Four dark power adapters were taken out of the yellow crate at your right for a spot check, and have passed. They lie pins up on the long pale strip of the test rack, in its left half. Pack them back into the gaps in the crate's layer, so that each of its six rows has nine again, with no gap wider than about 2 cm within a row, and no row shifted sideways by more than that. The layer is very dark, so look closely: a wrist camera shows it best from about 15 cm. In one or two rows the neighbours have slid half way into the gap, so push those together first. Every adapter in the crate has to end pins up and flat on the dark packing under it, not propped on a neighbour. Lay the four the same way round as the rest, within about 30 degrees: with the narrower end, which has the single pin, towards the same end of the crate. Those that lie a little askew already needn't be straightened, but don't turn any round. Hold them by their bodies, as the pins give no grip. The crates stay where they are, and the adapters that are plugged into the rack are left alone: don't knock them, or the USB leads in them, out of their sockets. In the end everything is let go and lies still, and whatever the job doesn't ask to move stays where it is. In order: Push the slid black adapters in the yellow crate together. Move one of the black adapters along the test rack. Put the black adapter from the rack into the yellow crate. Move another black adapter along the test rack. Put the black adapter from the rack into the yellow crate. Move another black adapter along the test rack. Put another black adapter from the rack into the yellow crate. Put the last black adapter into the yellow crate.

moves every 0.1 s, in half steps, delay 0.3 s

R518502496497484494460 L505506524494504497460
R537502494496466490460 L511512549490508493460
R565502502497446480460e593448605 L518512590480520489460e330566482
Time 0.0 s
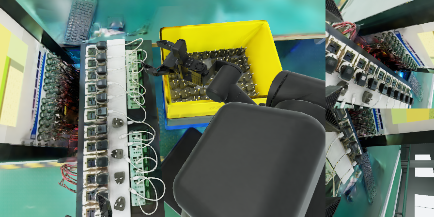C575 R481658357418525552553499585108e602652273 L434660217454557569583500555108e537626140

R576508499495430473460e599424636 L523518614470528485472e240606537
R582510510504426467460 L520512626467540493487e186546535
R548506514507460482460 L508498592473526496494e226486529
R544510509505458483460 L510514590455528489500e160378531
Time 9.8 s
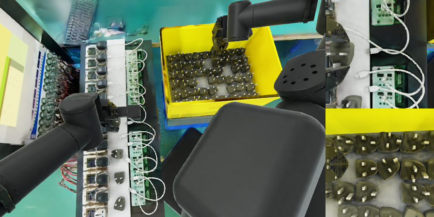C575 R567711379499600500511500401000e613591340 L450688285497600501499501400047e434569221

L498518493500532503490
L496526496499510501490
L500518500e494522497
L501506499e494514492
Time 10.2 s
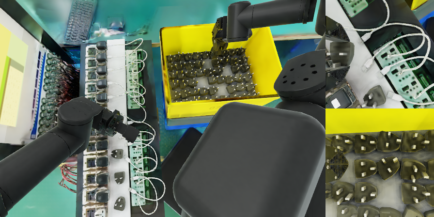C575 R568711379500600500511500401000e613592341 L450690281496600502452500412047e434568219

L503500503
L503498503
hold
hold
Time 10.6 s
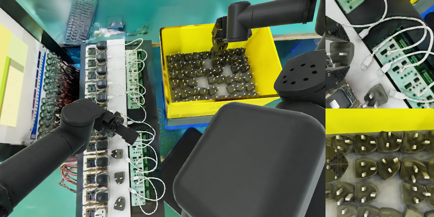C575 R567711379499600500511500401000e612592341 L450693280496600501450499414047e433570219

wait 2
R500506497 L501506499
R500512497499498499500 L501512496
R500516494 L500518494
R500516494 L500520494
R503518497 L499520499
R501518499 L497520500
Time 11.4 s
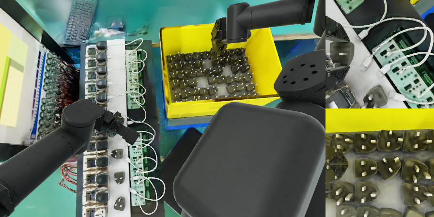C575 R567713378500600500512500401000e612593341 L450694280496600502450500414047e433571219

R503518500 L497520500e496524496
R501518501 L499520499e494526494
R504518501 L500520500
R503518500 L499520501
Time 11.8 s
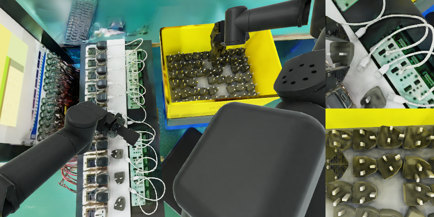C575 R567716377500600499512499401000e611595341 L450697280496600502449500414047e433574220

R507514501 L497520503
R511510503 L497520500
R518504504 L499512499
R521502504 L499506499
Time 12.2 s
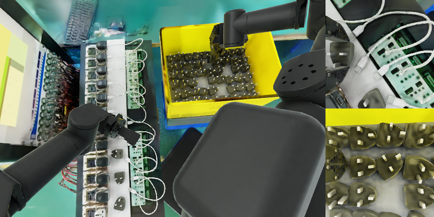C575 R567719377500600499512499401000e610597341 L450701280496600502450500414047e433578220

R517500505
R510500504 Le496506493
R506498503 Le496506493
R504498501
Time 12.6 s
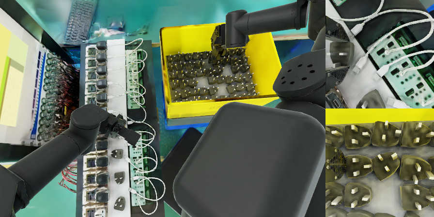C575 R569721378500600499512499401000e611597341 L450703280496600502450500413047e433579220

R503498503
R501500501
hold
R500474500 L500498500500500500514
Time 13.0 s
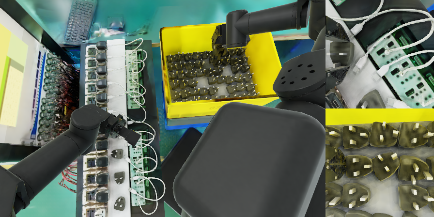C575 R570720378500600499512499401000e611597341 L450703280496600502450500414047e433580220

R497448500 L500500500501500499512
R480414495501508499540 L501472499501500499509
R464394485501516499540 L503446497
R433398465501524501540 L506416494501496501500
R417412453503534500531 L507402484500492500500
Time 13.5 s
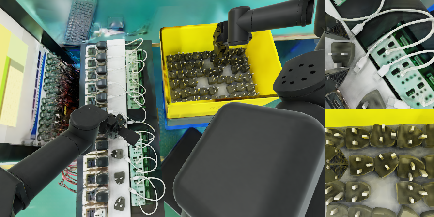C575 R571716377500600499512499401000e612594340 L450703280496600502450500414055e433580220

R399424438501538499518 L508418457501482499500e482466421
R393426438500542500510 L506442433503474500500e480482403
R390428438499546501500 L517474397503464497500
R390422432499556499500e441520521 L517488377503456497500
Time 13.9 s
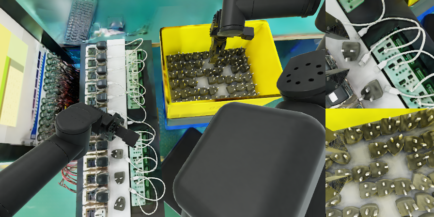C575 R560696368504600498488499401048e611590342 L451687276496600501455499411057e431571211

R376412415496568496500e448506519 L520498360501452496500
R363398405496580493500e456500516 L521496364501452499500
R359394396493594487500e461500515 L520500374501458499500e524536358
R367396387487602482500e461504512 L520506382501466496500e539546357
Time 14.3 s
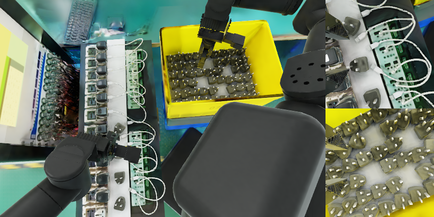C575 R547689359503600498468499405054e603595344 L451682259496600502477501403057e428569191

R383414377481600476500e456512510 L517524414501476496500
R394438374481590479500e448522511 L513538443500486497500
R391460374483580486500e436532508 L507540473
R385474380487574493500e421542507 L506540489
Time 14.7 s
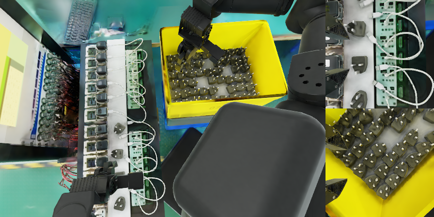C575 R520675344498600496428495430054e597596346 L454683231496600502509503400057e433576162

R381490384489570497500e404552501 L500522497
R378502387492566500500e387558493 L500508497e501510496
R381514393493560502500e374558483 Le503508491
R387520395493556502500e367556471
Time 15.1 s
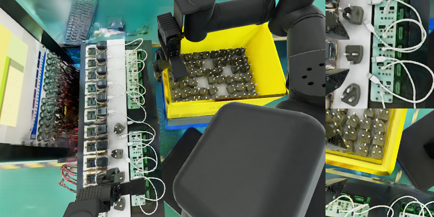C575 R500669325501599487403497475054e586602347 L455690226496600502514503401057e434579158

R393524401494546503500
R396526409494542503500
R400532414494540503500
R403534416497536503500
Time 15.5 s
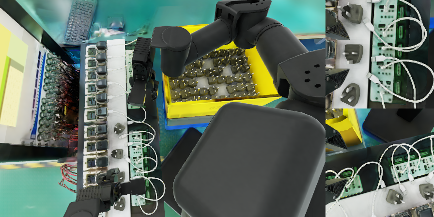C575 R478672306494598484402497520054e563613343 L455690226496600502514503401057e434580158

R427544432499524501500e419526435
R448552447497514500500
R476548473499508499500
R490540485
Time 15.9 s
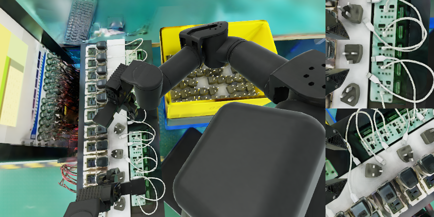C575 R460678292487598484411496545054e541620332 L455690226497600502514503401057e434581158

R496520496
R499506496
R497498497
R497498497
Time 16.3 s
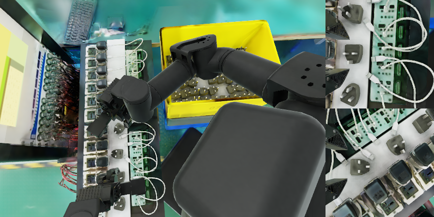C575 R453687286486598484414496551054e535625324 L455690226496600502514503401057e434581158

R497498497
hold
hold
hold
R490514493499498501500 L500518503
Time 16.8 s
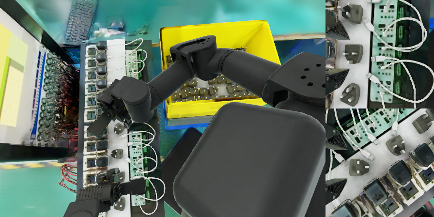C575 R453688285487598484414496551054e535625324 L455690226496600502514503401057e434581158

R481528485 L499536504500498500500
R487544485 L500548500
R491550486 L501552499
R497548492 L501544496
R498540490 L501536496
R498530493 L501528499
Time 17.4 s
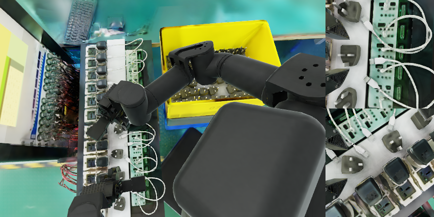C575 R449693283485598484413495550054e534628320 L454696227496600503514503401057e432583162

R500524494 L500524500
R500514497500500500481 L500514500500500500482
R501506499500500500481 L501504499500500500482
R501502499500500500485 L501500501500500500486
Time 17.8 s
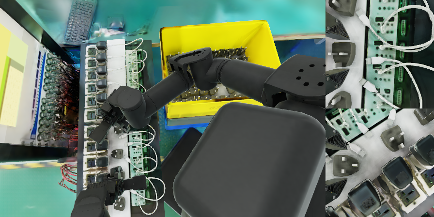C575 R448701282486598484413496550054e534631317 L454704227496600502514503401057e431586167

R501500499500500500492 L501500501500500500492
R500500500500500500492 L501500501500500500492
R500500500500500500492 L501500499500500500492
hold
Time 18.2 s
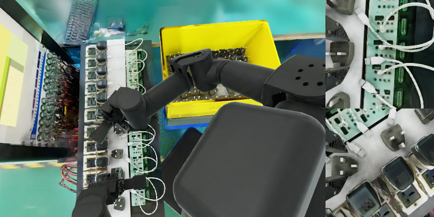C575 R448702282485598484413495550044e534632316 L454705227496600502515503401048e430587167

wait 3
R504476504 L501472499500500500468
R509450508 L503446500
R517412522501494501490 L500418514501506501490
R527390532501486501490 L499404521501512501490
R550398549501472501490 L494418552503522503490
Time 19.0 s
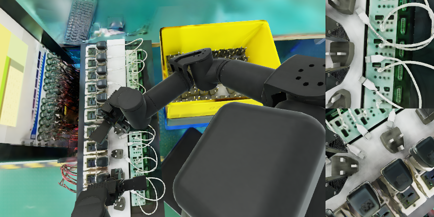C575 R449700281486598483413496550044e535630318 L455702226497600501515502401048e431585166

R573416560501460501490 L488442575503530503490e486472540
R590434571501454501490 L482466608500546503490e473476591
R597442572501450501490 L480486629499556501490
R603448575503446500490e613432565 L480492640500560503490
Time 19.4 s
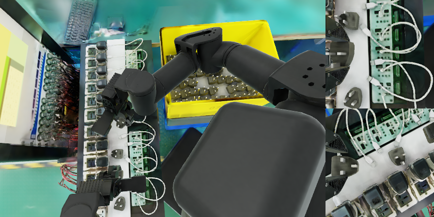C575 R458681287489598481407497535044e541621330 L456687232497600501503501400048e432578165

R603448575503442500490e608426552 L480492640500560503490
R601450579503440500490 L482498630500550503490
R604458579503440500490 L483504620501542504490e511512609
R604472582503440500490 L488524584500526503490e511530578
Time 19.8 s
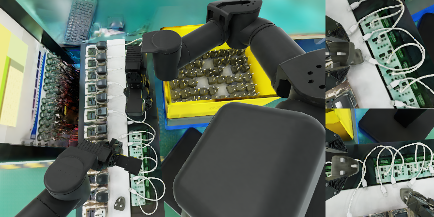C575 R479670300498597478400497496044e562610345 L453683256497600501462500407048e428573188

R608482581503438500490 L491542555500512500490
R610500579503436500490 L495546526
R608514578501436499490 L497538511
R604536574503438497490 L499522501
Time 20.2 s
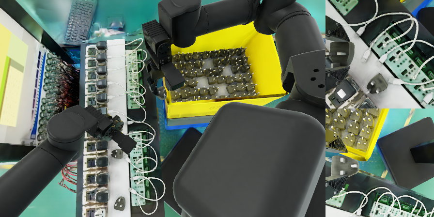C575 R501663314508598480413497450043e579600349 L451686277496600502440499420048e429575208

R601552568503440497490e517488500 L500508500
R597570561503442497490e508496500
R591576561501442499490
R587584554500446497490
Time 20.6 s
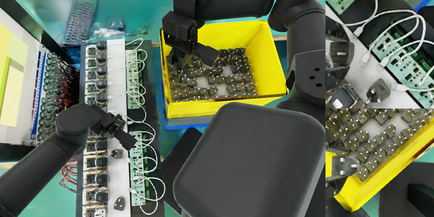C575 R523667329515598487447498415043e587597349 L451693278497600502439499421048e430579212

R581588549500450497490
R574586544501454499490
R578598557501448501490e544474495
R571608553500456500490e538492492
